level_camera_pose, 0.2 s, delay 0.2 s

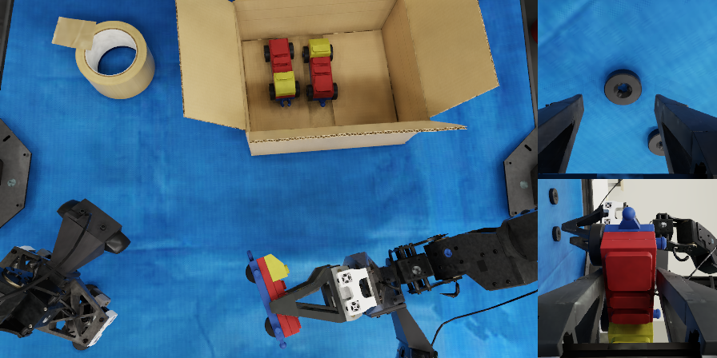R 28 540 -36, -96 1 -28, -1 -100 -1, 31. L -256 645 -27, -1 100 -1, 81 0 -58, 43. Camera 681, 2 98 21, 100 -2 0
R507635241404501472499400499031 L436661243499600499581500442043

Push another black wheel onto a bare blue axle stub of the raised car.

R508636241404502472498400499020 L436663244498600501581503441043
